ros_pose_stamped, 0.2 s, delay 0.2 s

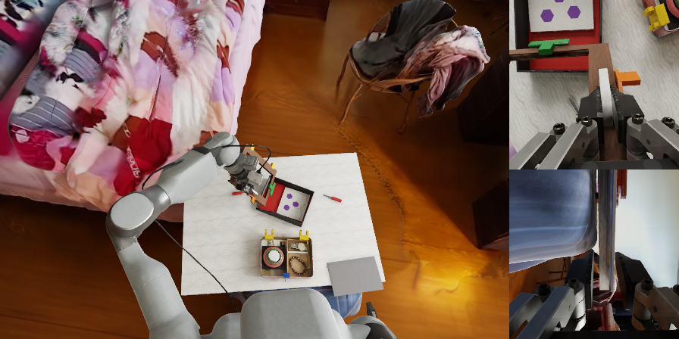R 112 -387 21, 100 8 0, 0 -1 100, 22. L 530 37 222, -9 -24 -97, -92 38 -1, 8. Camera 49 49 1391, 44 -2 -90, -6 -100 -1
right_pose: {position: {x: 0.1121, y: -0.3874, z: 0.0207}, orientation: {x: 0.483, y: 0.516, z: 0.521, w: 0.478}}
right_gripper: {position: 0.0218}
left_pose: {position: {x: 0.5303, y: 0.0370, z: 0.2216}, orientation: {x: 0.551, y: -0.824, z: 0.076, w: 0.106}}
left_gripper: {position: 0.0080}

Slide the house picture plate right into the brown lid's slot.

right_pose: {position: {x: 0.1398, y: -0.4182, z: 0.0327}, orientation: {x: 0.448, y: 0.549, z: 0.550, w: 0.443}}
right_gripper: {position: 0.0217}
left_gripper: {position: 0.0000}
